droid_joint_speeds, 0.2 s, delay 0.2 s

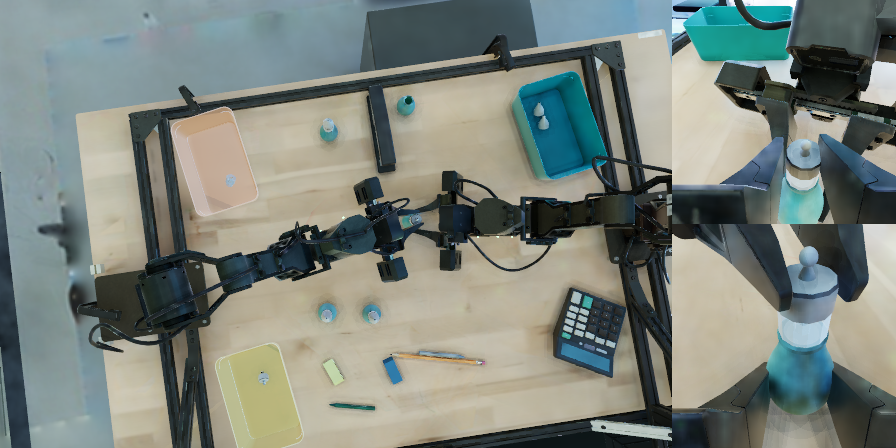R joints -8 116 32 56 1 0, 77 -31 26, 17 87 -47, 98 -19 0, 29. L joints 11 111 43 46 1 2, 77 -19 85, 14 -92 -38, -99 -14 -2, 19. Camera 34 131 1009, 6 -1 -100, -15 -99 0

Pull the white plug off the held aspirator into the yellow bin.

[0.00, 0.00, 0.00, -0.01, 0.00, 0.00, 0.81, 0.01, -0.18, 0.04, -0.22, 0.01, 0.00, 0.93]
